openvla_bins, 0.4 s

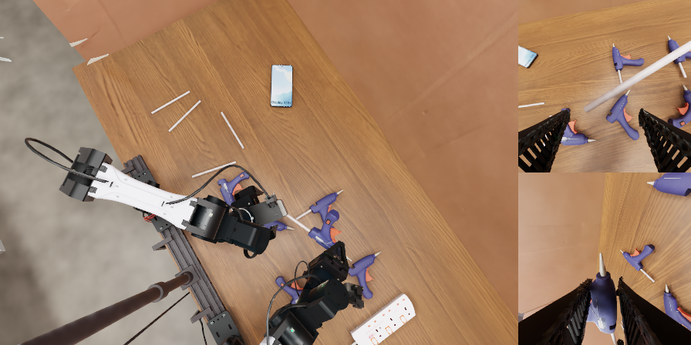R 190 190 768, 48 -56 67, -36 57 74, 30. L 20 101 823, 55 -11 83, 39 91 -15, 89. Camera 999, 1 -21 -98

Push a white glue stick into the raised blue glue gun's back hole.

128 128 128 128 129 128 0 111 129 104 128 129 127 255
